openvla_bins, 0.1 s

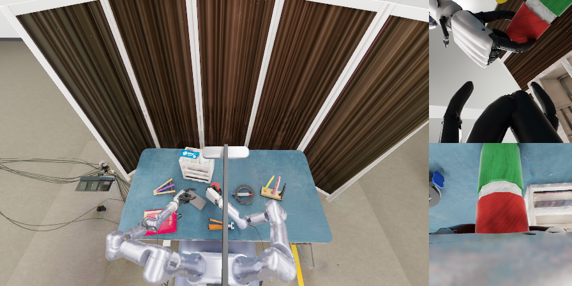R 5 306 1230, 19 -11 98, -96 -22 17, 61, tips -17 89 125, -32 135 145, -31 74 86, -43 74 67, -58 71 57. L -129 329 1179, 88 -47 -10, -8 -34 94, 72, tips 25 83 132, 44 140 146, 34 77 77, 47 83 63, 62 81 51. Camera 1289, 0 -62 -79

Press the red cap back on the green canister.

128 128 128 128 128 128 41 128 128 128 128 129 128 128 128 128 128 128 128 128 128 128 132 128 135 137 122 136 227 128 127 129 128 129 128 128 128 128 128 128 128 128 128 128
